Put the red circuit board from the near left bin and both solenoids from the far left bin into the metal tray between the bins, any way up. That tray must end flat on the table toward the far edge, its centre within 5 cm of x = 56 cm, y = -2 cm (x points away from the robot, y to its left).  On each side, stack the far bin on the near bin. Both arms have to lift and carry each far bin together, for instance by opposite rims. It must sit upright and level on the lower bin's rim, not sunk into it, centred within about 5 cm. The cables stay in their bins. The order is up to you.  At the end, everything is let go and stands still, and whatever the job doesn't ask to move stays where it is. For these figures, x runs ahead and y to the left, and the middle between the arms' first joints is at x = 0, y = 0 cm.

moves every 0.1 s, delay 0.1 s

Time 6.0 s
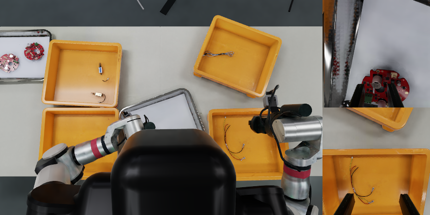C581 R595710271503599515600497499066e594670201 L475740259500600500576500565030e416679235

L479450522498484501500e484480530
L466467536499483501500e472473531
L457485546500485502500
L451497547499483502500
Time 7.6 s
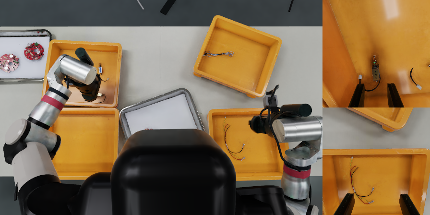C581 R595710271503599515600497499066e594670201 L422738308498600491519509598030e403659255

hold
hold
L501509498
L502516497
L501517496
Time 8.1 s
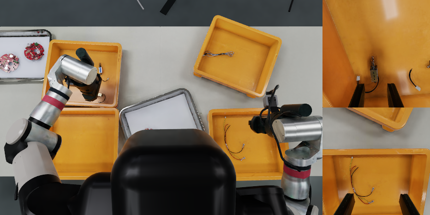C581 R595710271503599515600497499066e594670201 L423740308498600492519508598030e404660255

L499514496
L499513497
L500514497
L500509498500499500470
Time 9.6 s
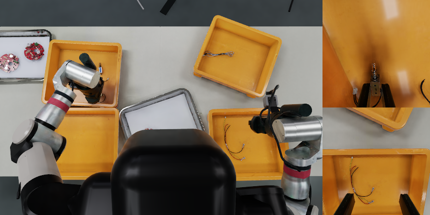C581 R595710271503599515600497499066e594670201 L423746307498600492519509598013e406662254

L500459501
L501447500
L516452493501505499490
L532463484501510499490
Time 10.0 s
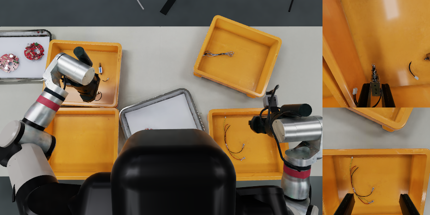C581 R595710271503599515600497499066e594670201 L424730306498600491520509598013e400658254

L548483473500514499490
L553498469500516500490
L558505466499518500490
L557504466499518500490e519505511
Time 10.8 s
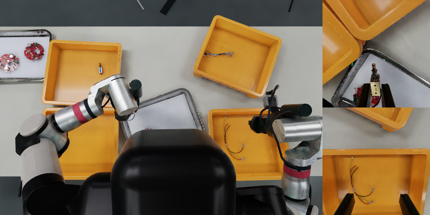C581 R595710271503599515600497499066e594670201 L464729284495600494559508580013e411663257

L522539485500513501490
L514530489499509500490e515506500
L506522496500504500490e508502501
L503516499
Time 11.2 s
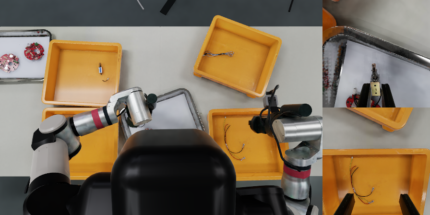C581 R595710271503599515600497499066e594670201 L473743279494600494571508570013e419668256

L501508501500501500519
L500503500500501500519
L501501499500500500515
hold
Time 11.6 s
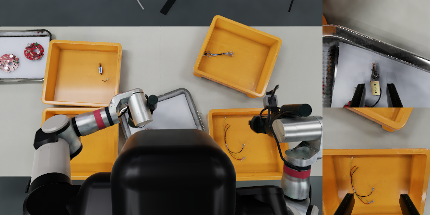C581 R595710271503599515600497499066e594670201 L473746279494600495572508569029e420668256

hold
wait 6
L499485501
L499470502500501500500
L494454512503507500500
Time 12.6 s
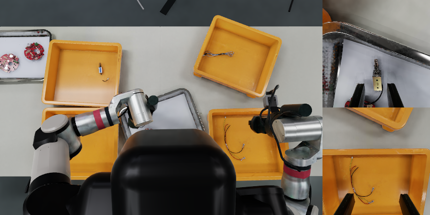C581 R595710271503599515600497499066e594670201 L473743278494600494572509569030e419667257

L487447518506512501500
L475459532508514501500
L467475541507514500500
L460489547506512501500e472472506
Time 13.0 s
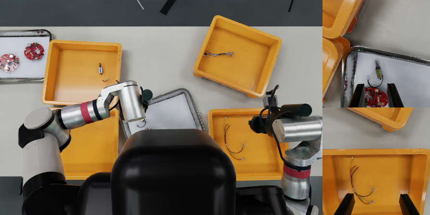C581 R595710271503599515600497499066e594670201 L466726287493600503583505556030e412659261

L460495548506511501500e477476503
L458499547506511501500
L458499547506511501500
L458499548506511501500
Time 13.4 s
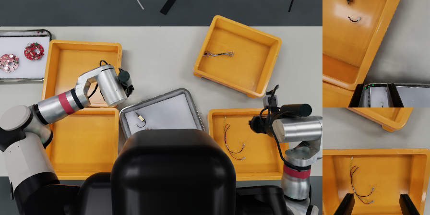C581 R595710271503599515600497499066e594670201 L450725306493599512592501540030e403650262

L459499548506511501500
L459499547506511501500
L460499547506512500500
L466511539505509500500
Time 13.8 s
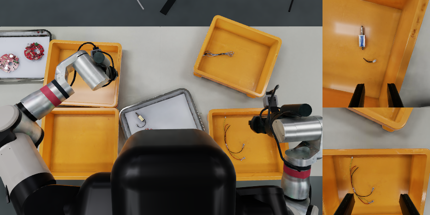C581 R595710271503599515600497499066e594670201 L435726322494598520597500524030e399646262

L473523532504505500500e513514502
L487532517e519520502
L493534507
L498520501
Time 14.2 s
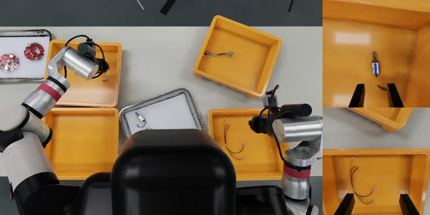C581 R595710271503599515600497499066e594670201 L424733336497596526599500514030e403649262

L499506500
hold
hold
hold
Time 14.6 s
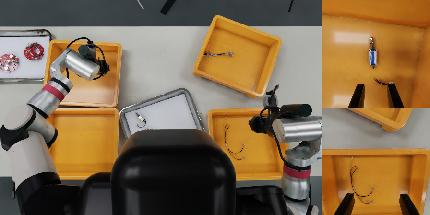C581 R595710271503599515600497499066e594670201 L423738336497597526599500515030e405652262

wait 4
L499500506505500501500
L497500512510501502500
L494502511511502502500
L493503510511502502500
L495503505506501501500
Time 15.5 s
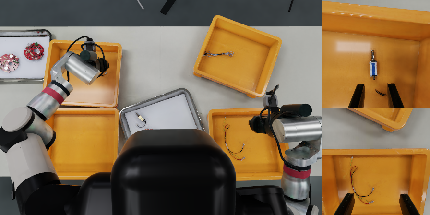C581 R595710271503599515600497499066e594670201 L422738341495592539599500513030e404653261

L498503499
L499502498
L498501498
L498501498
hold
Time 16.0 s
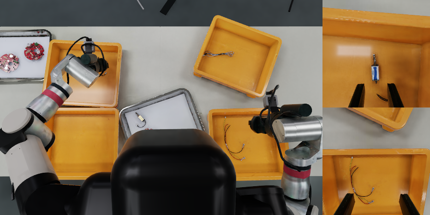C581 R595710271503599515600497499066e594670201 L422738342495590542599500512030e403653260

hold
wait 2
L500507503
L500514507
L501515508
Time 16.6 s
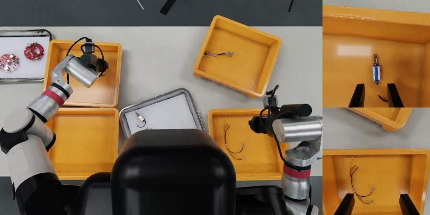C581 R595710271503599515600497499066e594670201 L421740342495591542599500513030e405654260

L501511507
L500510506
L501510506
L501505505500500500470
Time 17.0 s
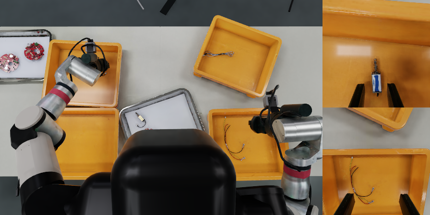C581 R595710271503599515600497499066e594670201 L421746344495591542599500513030e410656262

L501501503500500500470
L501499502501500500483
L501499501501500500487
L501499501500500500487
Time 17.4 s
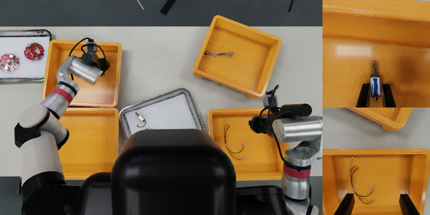C581 R595710271503599515600497499066e594670201 L421747345495591542599500513014e412657263

L499499501500500500487
hold
hold
hold
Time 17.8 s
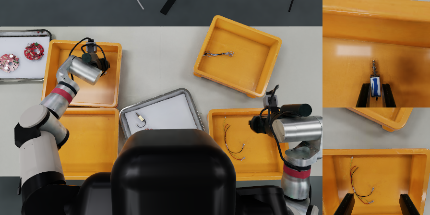C581 R595710271503599515600497499066e594670201 L421747345495591542599500513014e412657263

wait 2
L500489501
L500478501
L499461500
L499449499
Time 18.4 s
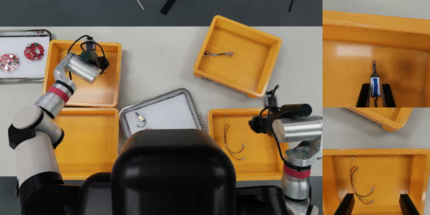C581 R595710271503599515600497499066e594670201 L421740345495591542599499513014e408654262

L511451490
L525460480
L540481467
L544497461500502501490
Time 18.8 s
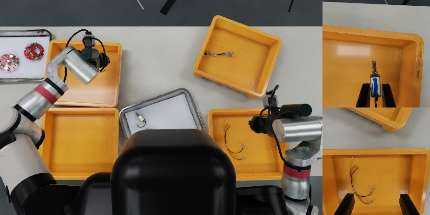C581 R595710271503599515600497499066e594670201 L428722340495590543599499514014e399648260

L549505456499503501490e506520491
L550505456e511524493
L550504457
L550504457499502499490
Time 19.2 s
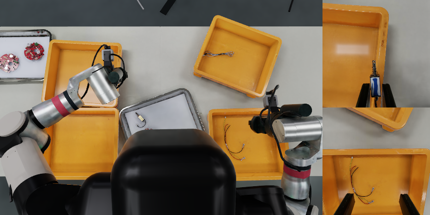C581 R595710271503599515600497499066e594670201 L448722324495590543599500512014e401654258

L550505457
L550504457
L550504456499502500490
L550504456
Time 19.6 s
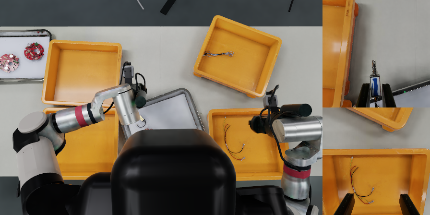C581 R595710271503599515600497499066e594670201 L468723308496590543599499511014e411662258

L549510458e539525493
L549516460500502500490
L538533465
L530545471499502501490
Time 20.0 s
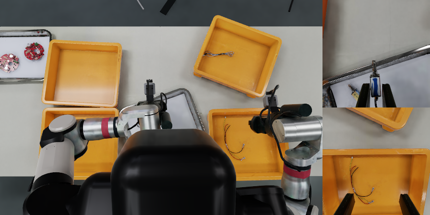C581 R595710271503599515600497499066e594670201 L488728293497590543600499509014e426670255

L517542480
L511531487
L504522494
L502517496
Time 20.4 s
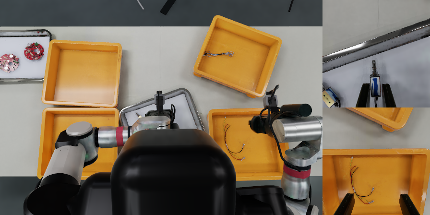C581 R595710271503599515600497499066e594670201 L495742286497590543600499508014e434675251

L500510498500500500519
L499504498500500500519
L499502498499500501515
L499501498
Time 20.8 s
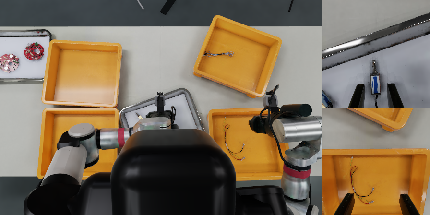C581 R595710271503599515600497499066e594670201 L495745286497590543600499508031e435676250

hold
hold
hold
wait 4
R505503511502502500475 L500487501
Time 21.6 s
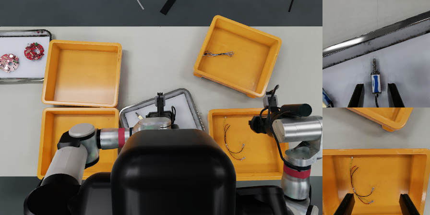C581 R595710271503599515600497499066e595670202 L495745286497591542600500508032e434676250

R510506522503504500475 L500474502
R517510538505507499486e513492520 L501462515498502492509
R523513549507509499500e515491526 L500457526495504485509
R526515553508509499500 L497457539493503481505
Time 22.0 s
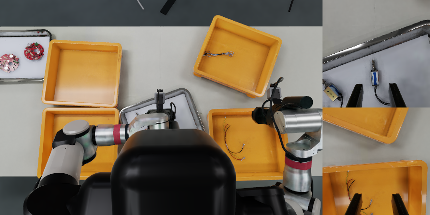C581 R600713282505598520600497491041e596669208 L495735288503592539600494506037e430673253

R525515555508510499500 L498460542492504479500
R525515556508511499500 L497468537494503483500
R525514557508511499500 L497475529495501487500
R524514556508510499500 L498488515497500493500
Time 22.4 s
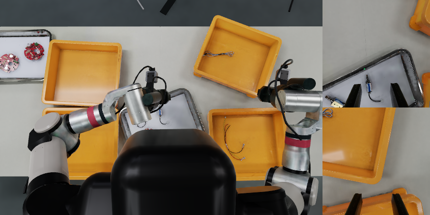C581 R611720305510595530597497476041e596669222 L495721302529591528595469502040e418665258

R523514555508510500500 L498495508e499501498
R518512542506508500500 Le502504497
R512508531504505500500
R505505516502502500500
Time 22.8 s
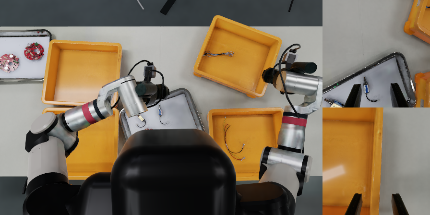C581 R619725324515591538593499464041e593667237 L495719305533591527594465502040e416664258

R501501506
hold
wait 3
R499510500496500502500
R498520499492500503500
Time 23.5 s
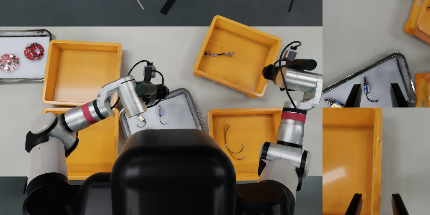C581 R620727327515591538593500463041e592666241 L494719305533591527594465502040e416665258

R499519501494501503500
R501515504
R502514505
R501514505
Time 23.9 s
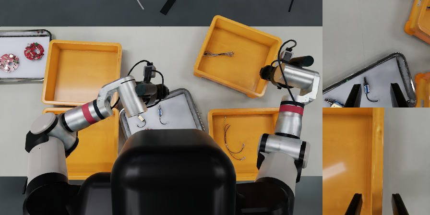C581 R620734327513594532593500462041e590664247 L494719305533591527594465503040e416665258

R500508503500500500460
R499502501500500500460
R499500500500500500474
R500500500500500500484
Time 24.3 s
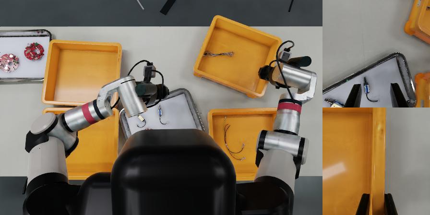C581 R620737328513594532593500462017e589663249 L494719305533591527594465503040e416665258

R500500500500500500484
R500500500500500500484
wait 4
R500499500500499500490
R501497499500498500490
R501497499500496500490
R502499498500495500490
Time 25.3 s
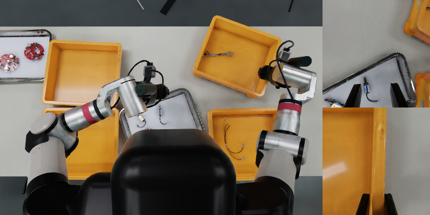C581 R620736328512594532593500463017e589663249 L494719305533591527594465503040e416665258

R503500498499494500490
R504500498499493500490
R503499499500491500490
R502499499500490500490
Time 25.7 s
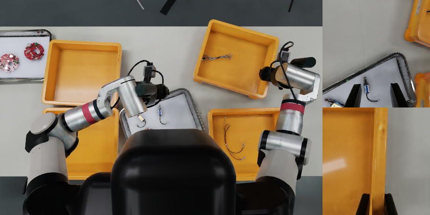C581 R620736328509594533597500474017e590662249 L494719305533591527594465503040e416665258

R502499498500491499490
R503499499500492499490
R502500499500493500490
R502500499500494500490
